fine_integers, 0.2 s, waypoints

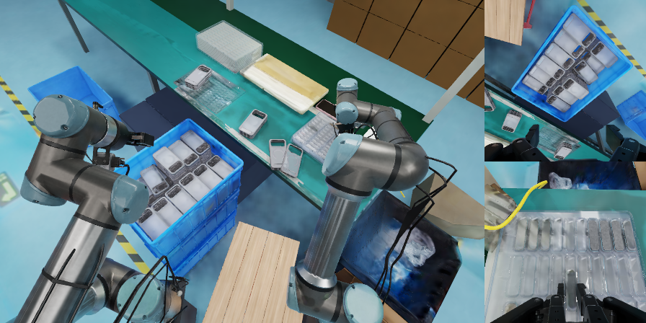R 674 -426 58, -23 -24 -94, -73 68 1, 20. L 373 356 420, 48 -2 -88, 2 100 -1, 88. Camera -82 48 1039, 55 0 -84, 3 -100 3
67352,-42646,5801,11251,-25821,1897,2049,37258,35614,42047,259,26376,-225,8755

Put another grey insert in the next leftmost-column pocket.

67323,-42616,5529,11222,-25795,1972,1184,37260,35619,42053,258,26375,-223,8760
